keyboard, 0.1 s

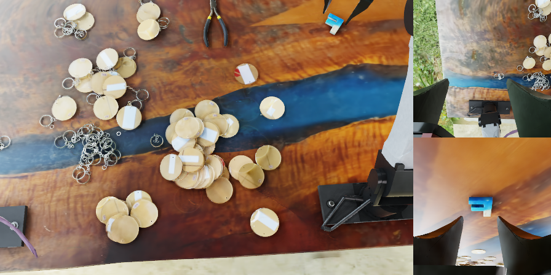R 288 677 533, 0 100 -2, 83 -1 -55, 50. L -502 403 349, -6 86 51, 100 2 8, 87. Camera 715, 0 94 34, 100 0 0

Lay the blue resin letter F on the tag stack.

R> d2 f1 x1
